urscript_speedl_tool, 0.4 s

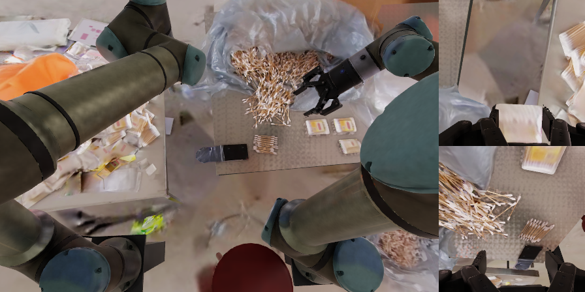R 270 628 380, -62 77 -17, 27 0 -96, 76. L -149 649 477, 0 100 -1, -97 0 -24, 54. Camera 762, 2 94 35, 100 -2 0

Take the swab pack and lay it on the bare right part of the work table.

speedl(in_tool([-0.148, -0.064, 0.050, -0.18, 0.00, -0.20]), a=5) # right
rq_move(34) # right
speedl(in_tool([0.159, -0.112, -0.003, -0.01, 0.00, 1.42]), a=5) # left
rq_move(214) # left
